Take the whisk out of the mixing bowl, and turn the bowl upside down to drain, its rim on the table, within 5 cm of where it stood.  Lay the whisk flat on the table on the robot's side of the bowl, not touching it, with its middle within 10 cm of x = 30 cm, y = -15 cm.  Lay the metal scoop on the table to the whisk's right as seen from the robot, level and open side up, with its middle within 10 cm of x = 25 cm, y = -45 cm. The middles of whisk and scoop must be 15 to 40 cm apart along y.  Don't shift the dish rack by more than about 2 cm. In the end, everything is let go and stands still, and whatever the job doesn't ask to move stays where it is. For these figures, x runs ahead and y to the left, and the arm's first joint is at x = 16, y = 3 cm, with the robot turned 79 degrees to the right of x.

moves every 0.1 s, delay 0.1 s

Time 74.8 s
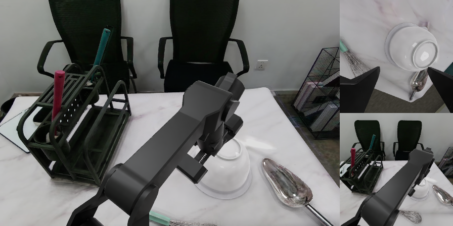C544 R528613324521595523565469569085

hold
hold
hold
hold
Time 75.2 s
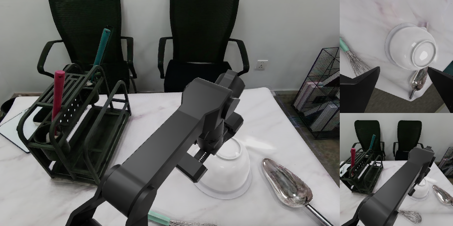C544 R528612324521595523565469569085

hold
hold
hold
hold
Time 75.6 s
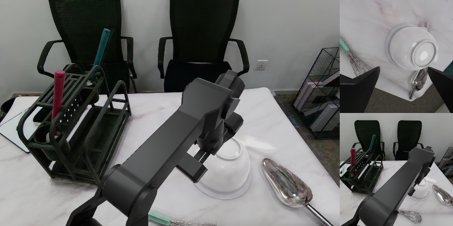C544 R528612324521595523565469569085

hold
hold
hold
hold
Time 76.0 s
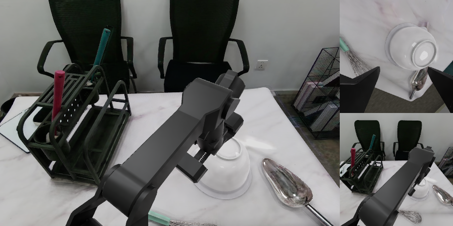C544 R528612324521595523565469569085

done
